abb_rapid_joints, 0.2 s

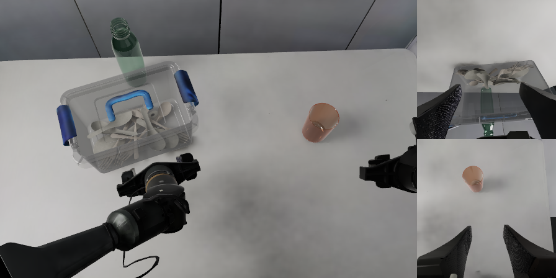R joints -10 59 -49 6 57 -11, 245 -328 229, 47 0 -88, -1 -100 -1, 50. L joints -54 99 -54 48 48 76, 298 109 112, 57 18 -80, -30 96 1, 90. Camera 45 10 834, 40 -2 -92, -5 -100 0
T_ROB_R: MoveAbsJ [-9.7,59.2,-49.3,5.8,57.1,-10.8], vmax, fine, tool0;
T_ROB_R: g_MoveTo 49.9;
T_ROB_L: MoveAbsJ [-54.4,98.5,-54.2,48.3,47.8,76.4], vmax, fine, tool0;
T_ROB_L: g_MoveTo 89.8;

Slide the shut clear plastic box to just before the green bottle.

T_ROB_R: g_MoveTo 50.5;
T_ROB_L: MoveAbsJ [-54.7,97.7,-54.5,47.7,48.0,76.6], vmax, fine, tool0;
T_ROB_L: g_MoveTo 89.6;
